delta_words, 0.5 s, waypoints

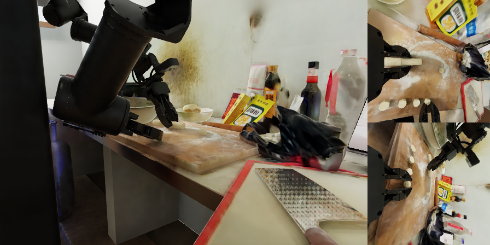R -81 167 720, 59 42 69, 76 0 -65, 23. L -45 169 919, 41 86 -29, -58 0 -82, 23. Camera 208, 0 18 98, 100 0 0

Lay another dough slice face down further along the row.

R right 14 up 32 away 23 tipnear 2 cw 12 tipleft 18 open 12 L right 0 close 3
